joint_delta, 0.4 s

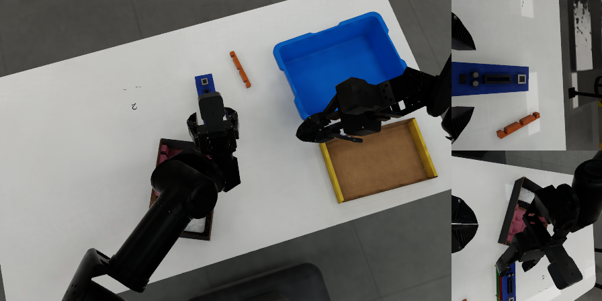R joints -58 -79 69 -124 -43 27 46, 373 -176 268, 6 66 -75, 100 -10 0, 0. L joints -32 13 -57 -85 66 30 57, 526 -20 89, 70 -7 -71, -10 -100 0, 69. Camera 209 37 1024, 23 -7 -97, -29 -96 0

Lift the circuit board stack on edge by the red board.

L495483493555479476464500
